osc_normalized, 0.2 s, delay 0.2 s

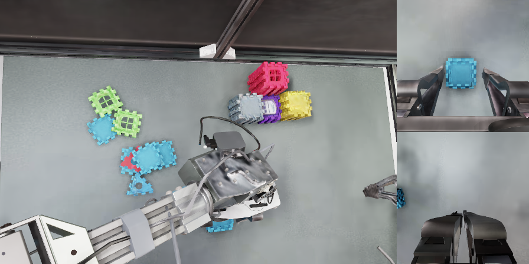R 133 -256 105, 8 43 -90, 2 -90 -43, 0. L 103 15 54, -32 -1 -95, -6 100 1, 54. Camera 144 192 713, 16 -20 -96, -5 -98 20

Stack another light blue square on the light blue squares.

[0.000, 0.000, 0.000, 0.000, 0.000, 0.000, 1.00, 0.193, 0.186, -0.013, 0.004, -0.027, 0.153, -1.00]
